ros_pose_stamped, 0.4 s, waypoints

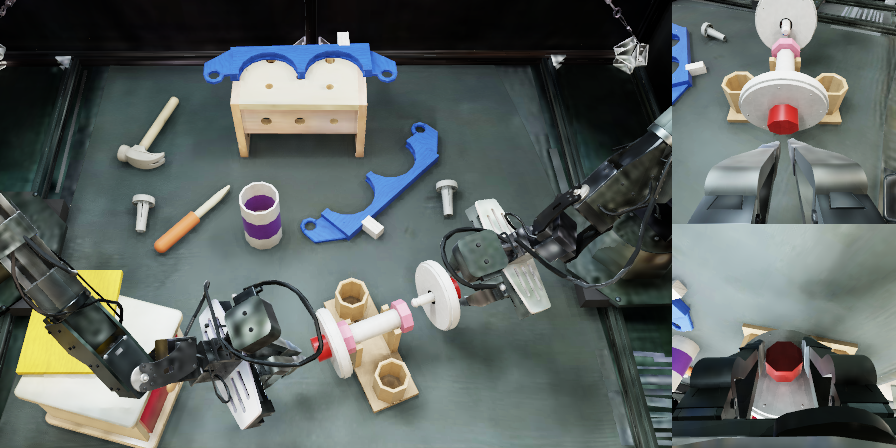R -98 -192 90, -2 57 -82, -90 -36 -23, 29. L -185 20 75, 32 -76 -57, -92 -39 0, 6. Camera -500 -11 857, 55 -3 -84, -2 -100 2
right_pose: {position: {x: -0.0981, y: -0.1917, z: 0.0905}, orientation: {x: -0.808, y: 0.509, z: 0.166, w: 0.247}}
right_gripper: {position: 0.0290}
left_pose: {position: {x: -0.1849, y: 0.0201, z: 0.0755}, orientation: {x: 0.739, y: -0.486, z: 0.388, w: 0.258}}
left_gripper: {position: 0.0057}

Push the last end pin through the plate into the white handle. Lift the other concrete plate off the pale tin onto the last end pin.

right_pose: {position: {x: -0.0997, y: -0.1946, z: 0.0712}, orientation: {x: -0.817, y: 0.502, z: 0.152, w: 0.241}}
right_gripper: {position: 0.0161}
left_pose: {position: {x: -0.1812, y: 0.0105, z: 0.0687}, orientation: {x: 0.737, y: -0.491, z: 0.387, w: 0.255}}
left_gripper: {position: 0.0056}
